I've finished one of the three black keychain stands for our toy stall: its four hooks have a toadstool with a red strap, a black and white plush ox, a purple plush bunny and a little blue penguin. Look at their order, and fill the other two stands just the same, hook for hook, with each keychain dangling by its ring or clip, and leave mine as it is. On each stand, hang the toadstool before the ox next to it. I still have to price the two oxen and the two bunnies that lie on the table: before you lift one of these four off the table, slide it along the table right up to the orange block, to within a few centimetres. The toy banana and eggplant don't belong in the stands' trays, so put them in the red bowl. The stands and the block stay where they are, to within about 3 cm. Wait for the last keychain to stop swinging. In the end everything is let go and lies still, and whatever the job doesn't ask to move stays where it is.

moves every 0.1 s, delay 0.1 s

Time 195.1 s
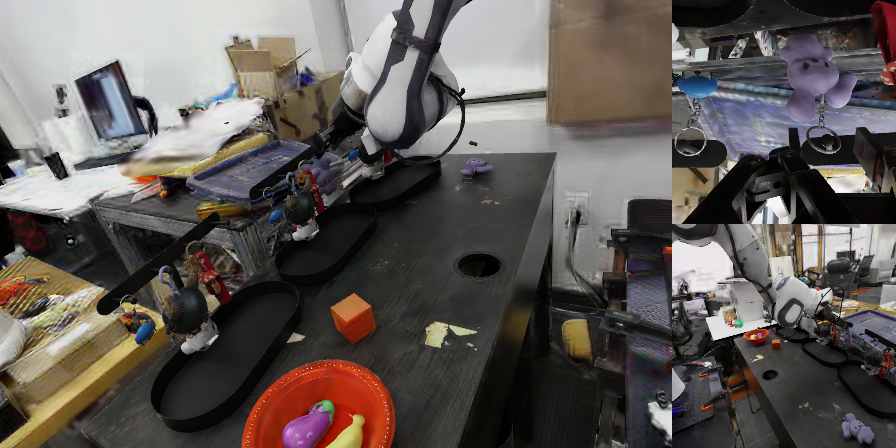C528 R478570466443564552433500426045e573465379

R500501497
R500501498
R508497493501500499500
R516493489502500498500
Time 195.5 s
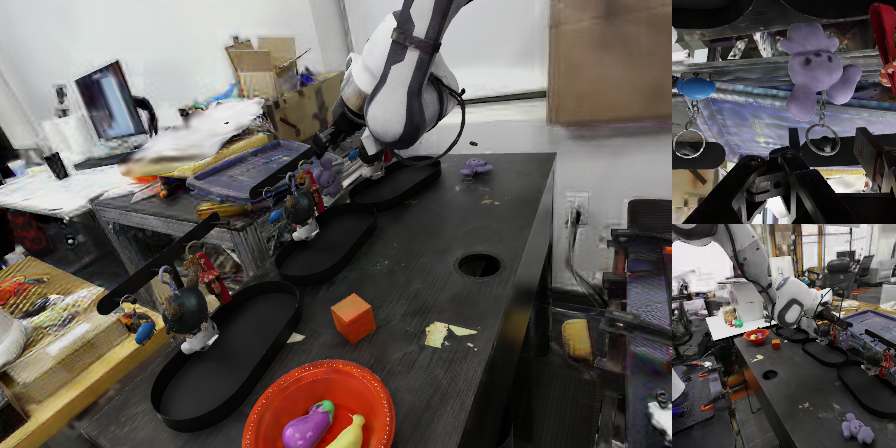C528 R478570466443564551433500426045e573465379

R528489484503501497500
R539486481505501496500
R537486483505502497500
R533491488502501490500
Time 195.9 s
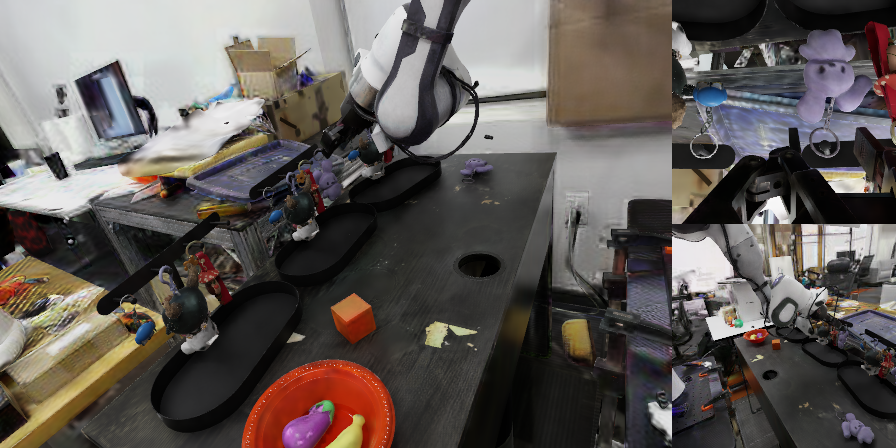C528 R484569462445566552433501426045e575460376

R527495494499499484500
R521498500497499481500
R516497502496499483500
R513498503496499484500
